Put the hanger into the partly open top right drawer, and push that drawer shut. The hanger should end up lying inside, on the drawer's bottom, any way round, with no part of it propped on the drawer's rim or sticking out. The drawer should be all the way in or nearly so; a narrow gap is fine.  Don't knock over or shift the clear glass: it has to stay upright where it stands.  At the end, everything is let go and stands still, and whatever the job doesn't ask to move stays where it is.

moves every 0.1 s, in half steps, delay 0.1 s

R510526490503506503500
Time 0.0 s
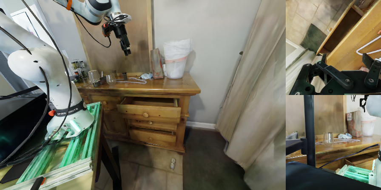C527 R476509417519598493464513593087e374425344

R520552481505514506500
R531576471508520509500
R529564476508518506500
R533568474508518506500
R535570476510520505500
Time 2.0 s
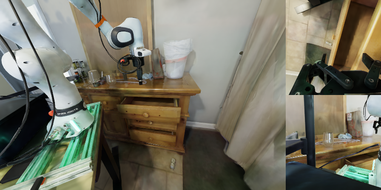C527 R493554399500600503502497600087e406420354

R536570477508520506500
R542578475511522506500
R539564480508518506500
R542570480508518506500
R543576482508516506500
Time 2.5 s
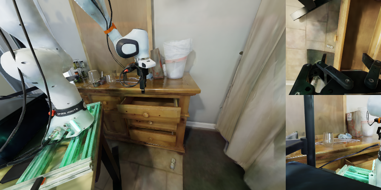C527 R497567394496600507515493599087e420422356

R545586480510518505500
R540574482508514503500
R539582486507512504500
R537586493506510503500
R534580498504508502500
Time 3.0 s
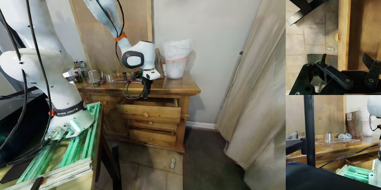C527 R501580391493599511525491596087e435428357

R531588507506506500500
R528592515
R525594518
R521592516
R519588515
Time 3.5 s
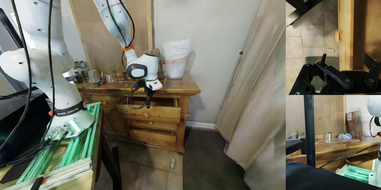C527 R504596392492599513528490595087e450436359

R515578508
R513568499
R504546469
R496526440
R494508421
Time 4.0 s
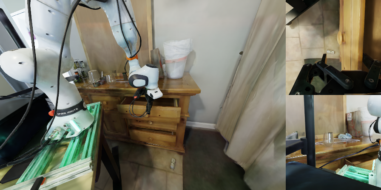C527 R504609391491599514528489595088e460445360

R489498415
R486496415
R488494432
R488492443
R487488451
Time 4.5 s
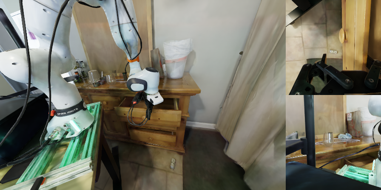C527 R502610381491599514528489595088e462446354

R487486457
R489486459
R489486459
R487486460
R487486460
